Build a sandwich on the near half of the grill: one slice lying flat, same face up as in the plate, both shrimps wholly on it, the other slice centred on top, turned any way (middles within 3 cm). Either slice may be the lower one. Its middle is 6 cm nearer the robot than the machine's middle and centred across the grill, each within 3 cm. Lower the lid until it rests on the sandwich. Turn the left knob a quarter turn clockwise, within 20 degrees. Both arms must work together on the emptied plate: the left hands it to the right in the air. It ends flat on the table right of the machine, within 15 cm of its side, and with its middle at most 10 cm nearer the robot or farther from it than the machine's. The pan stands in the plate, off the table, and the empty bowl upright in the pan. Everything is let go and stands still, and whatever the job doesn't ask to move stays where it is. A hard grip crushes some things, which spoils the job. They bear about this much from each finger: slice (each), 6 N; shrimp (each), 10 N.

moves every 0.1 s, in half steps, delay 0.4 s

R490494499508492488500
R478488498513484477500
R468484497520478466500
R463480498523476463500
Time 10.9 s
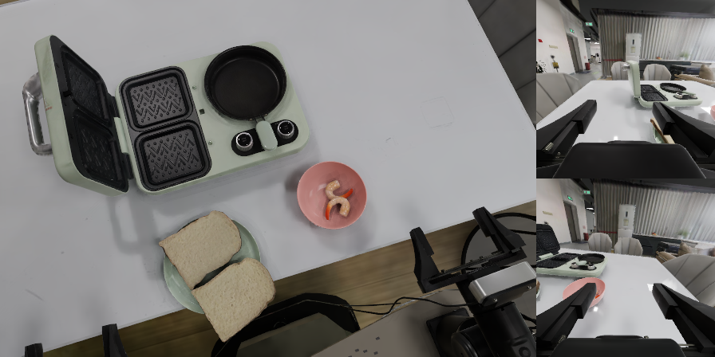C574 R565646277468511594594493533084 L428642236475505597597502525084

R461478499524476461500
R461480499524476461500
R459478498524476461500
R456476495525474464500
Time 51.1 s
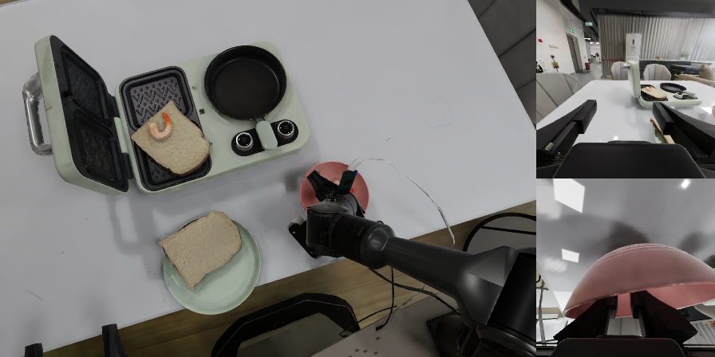C574 R535682296530586541434488574015 L428642236475505597597502525084

R500500500500500500494
hold
hold
hold
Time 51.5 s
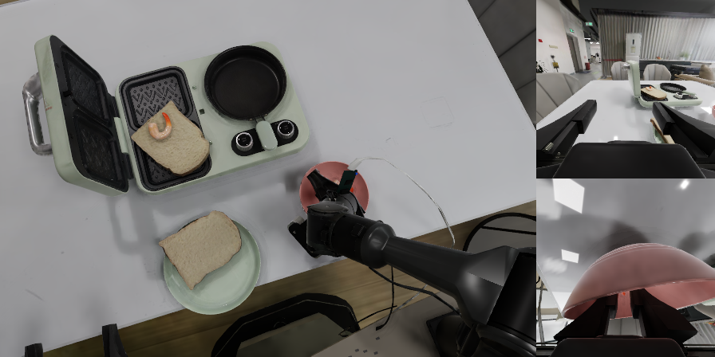C574 R535682296530586541434487574012 L428642236475505597597502525084

hold
R499488496
R496478493
R493454488503500503500
R490430485508500507500
R477410487513498512500
R466402488514498515500
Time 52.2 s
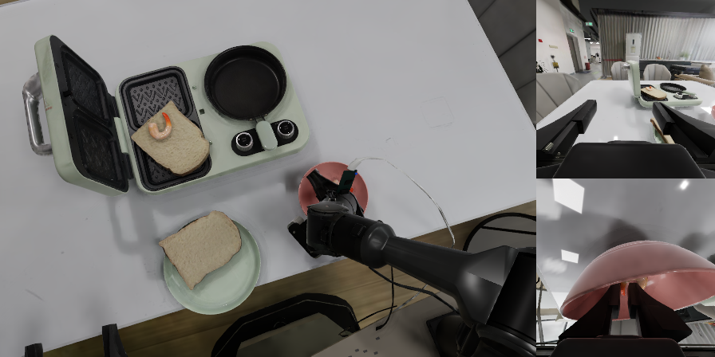C574 R535682296530586541434488574009 L428642236475505597597502525084

R450420500508496517500
R437438509499494516500
R428454517496490515500
R424462519496488515500
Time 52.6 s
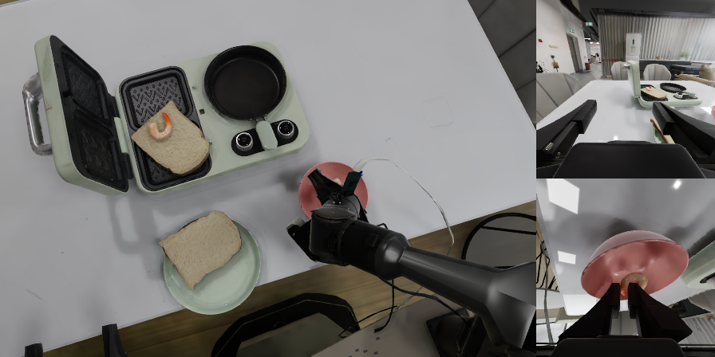C574 R532671294525585546435480573009 L428642236475505597597502525084

R423468521494488515500
R420466525495488517500
R420466525495486517500
R418464524494484519500
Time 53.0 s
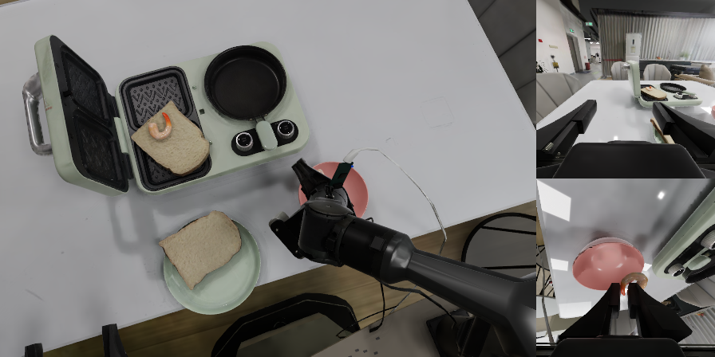C574 R521662296516587547434474570009 L428642236475505597597502525084

R416464523496484520500
R414464525496482520500
R412462524498482520500
R412462524498482522500
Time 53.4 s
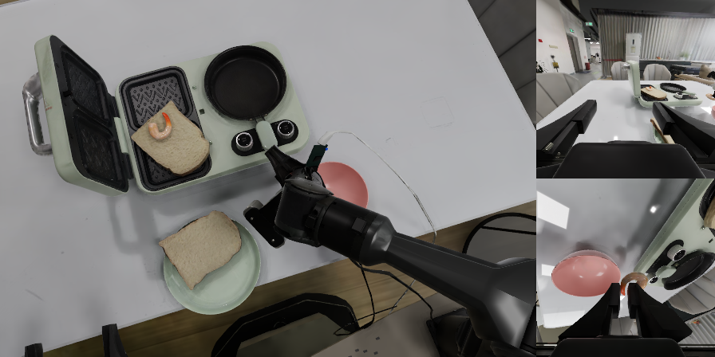C574 R509659300507590544431472567009 L428642236475505597597502525084

R410460524500480523500
R410458524501480525500
R408456523503478526500
R405454525502478528500
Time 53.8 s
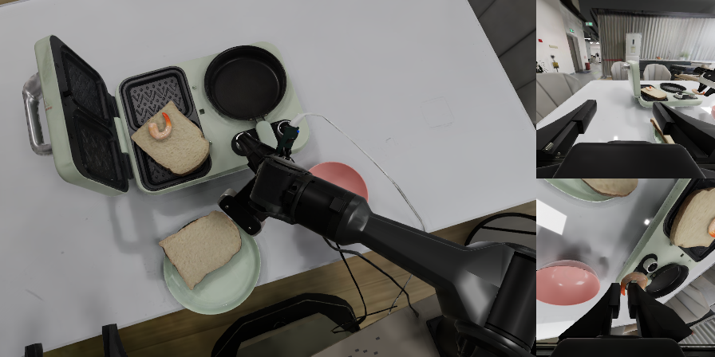C574 R497657304497591540428470563009 L428642236475505597597502525084

R405452525504478528500
R405450525504478530500
R431452515505484524500
R434450512505484524500
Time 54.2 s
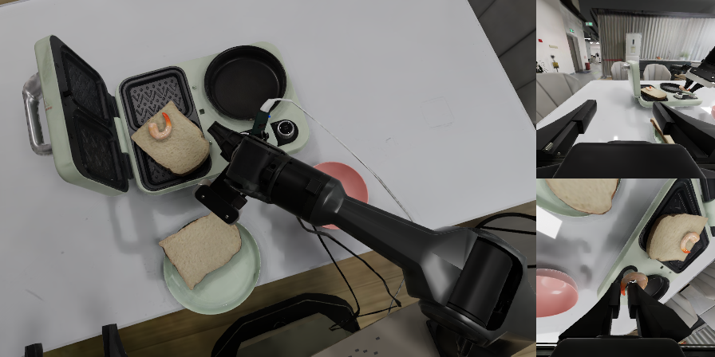C574 R485657309488592538424467556009 L428642236475505597597502525084

R436446513507484527500
R433442514506484529500
R447442510507488527500
R450440508509490526500
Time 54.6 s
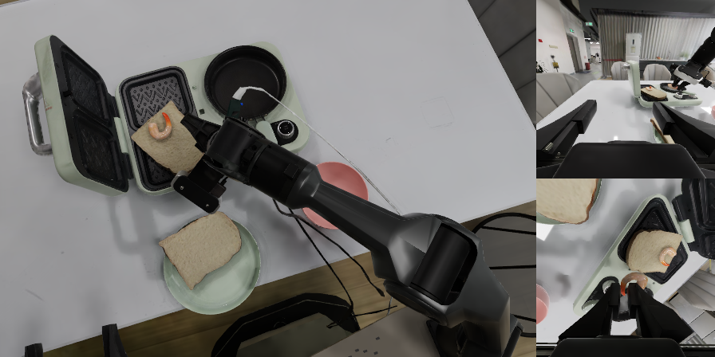C574 R475657312480592535421464550009 L428642236475505597597502525084

R452438507509490526500
R452436507509490528500
R453434505509492528500
R455432506509492528500
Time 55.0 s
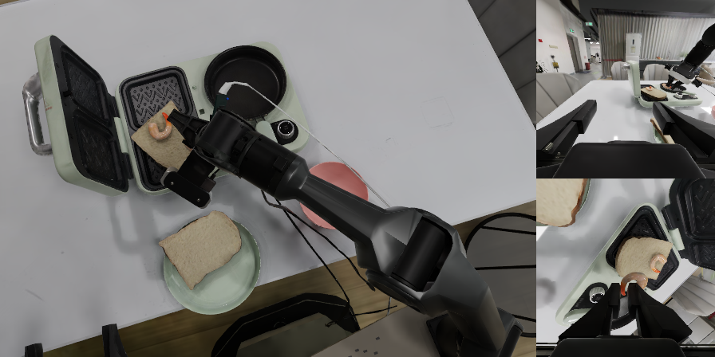C574 R469658314475591533420461546009 L428642236475505597597502525084

R455432506509492528500
R455432506509492528500
R459430505509492526500
R466430503507494525500
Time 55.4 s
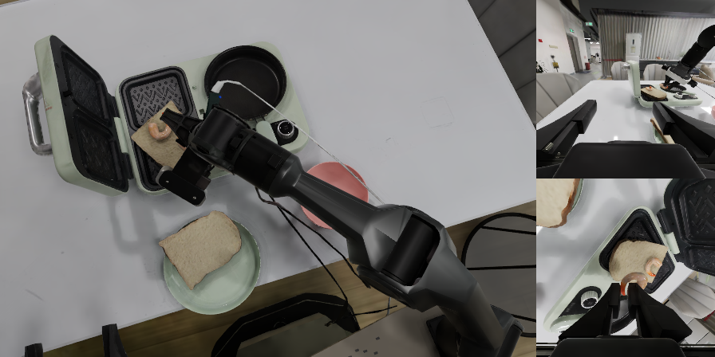C574 R466659315471590533419459543009 L428642236475505597597502525084

R471428500508496523500
R473428500508498523500
R475428501508498523500
R475428499508498523500
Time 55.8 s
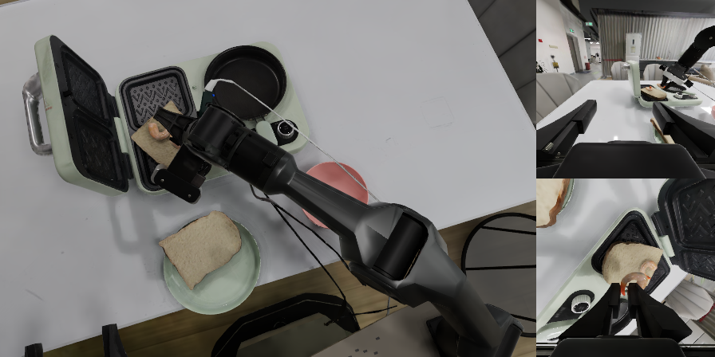C574 R463660316469589532419457540009 L428642236475505597597502525084

R475428499508496523500
R477434500508498523500
R481446501507498519500
R487468502505498512500
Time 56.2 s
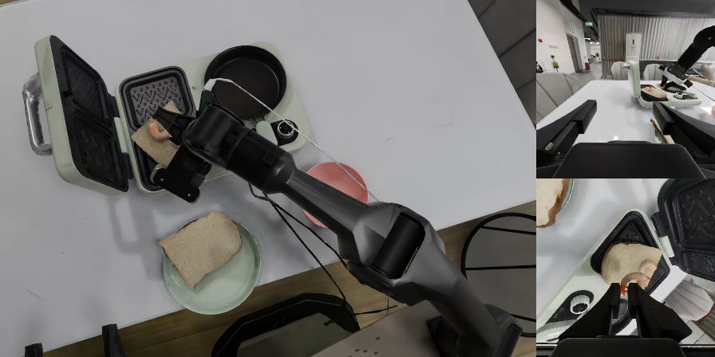C574 R463659316469589532419457540009 L428642236475505597597502525084

R494492500
hold
hold
hold
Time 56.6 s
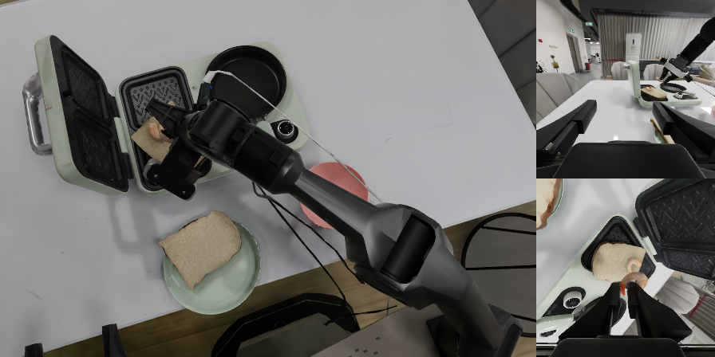C574 R460651316460585535423449538009 L428642236475505597597502525084

hold
hold
hold
hold
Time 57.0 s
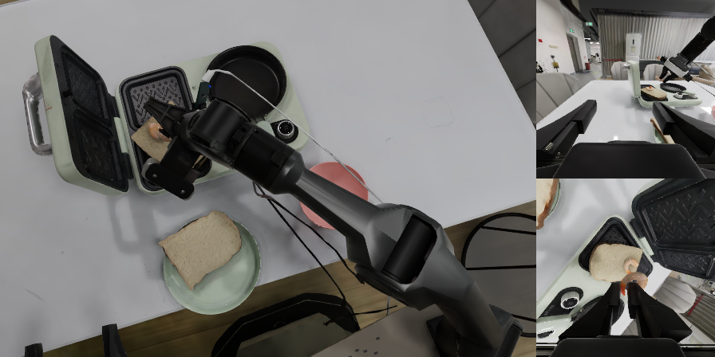C574 R459651316459585535424448538009 L428642236475505597597502525084

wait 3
R502520499499500498500
R502540499
R502552499497502495500
R504552499
R504548501499502496500
R504550501
R501538502
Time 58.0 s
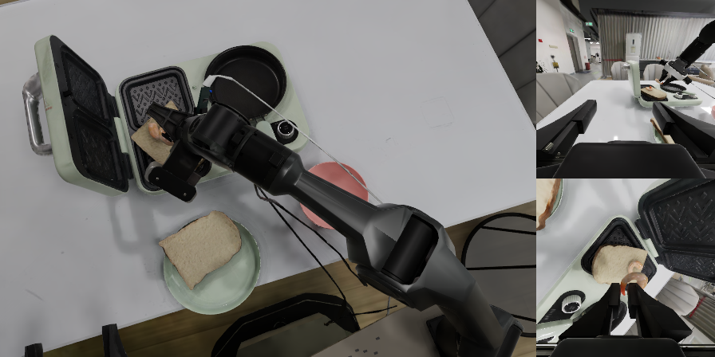C574 R460657315461586533422450538009 L428642236475505597597502525084

R501532502
R501518502
R501508502
R502504501501502498506
